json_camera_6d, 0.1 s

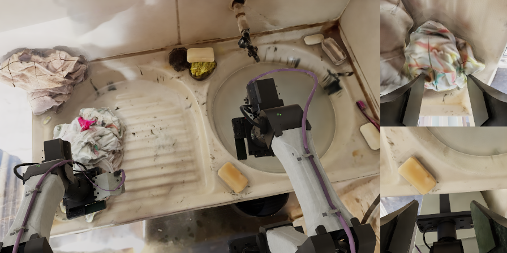R 174 69 848, 2 17 99, 99 -12 0, 73. L -291 203 911, 20 36 91, 23 89 -40, 60. Camera 946, 0 -40 -92
{"right": {"position": [0.174, 0.069, 0.848], "rotation": [-0.117, -0.978, 0.172, 0.993, -0.119, -0.004], "gripper": 0.073}, "left": {"position": [-0.291, 0.203, 0.911], "rotation": [0.952, -0.290, -0.100, 0.229, 0.888, -0.399], "gripper": 0.060}}

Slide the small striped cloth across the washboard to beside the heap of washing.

{"right": {"position": [0.184, 0.060, 0.838], "rotation": [0.080, -0.983, 0.163, 0.996, 0.071, -0.059], "gripper": 0.074}, "left": {"position": [-0.290, 0.209, 0.924], "rotation": [0.948, -0.305, -0.096, 0.245, 0.886, -0.394], "gripper": 0.043}}
